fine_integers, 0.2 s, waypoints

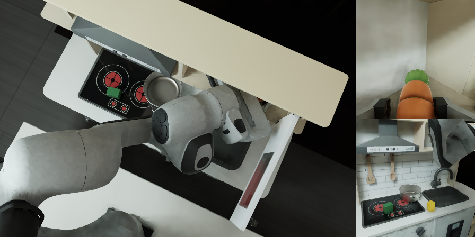R 529 -170 287, 69 -60 -41, -66 -75 0, 45. Camera 273 -68 1055, 14 6 -99, 43 -90 0
52869,-16977,28685,22013,-8334,14311,4535

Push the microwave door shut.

45729,-15965,32685,22961,-5329,11763,4696
